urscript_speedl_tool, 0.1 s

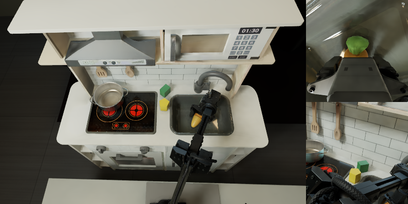R 139 774 360, -21 98 -7, 85 15 -50, 50. Camera 797, -6 87 49, 100 7 0

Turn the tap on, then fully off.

speedl(in_tool([0.014, -0.014, -0.102, 0.10, 0.45, -0.19]), a=5)
rq_move(139)
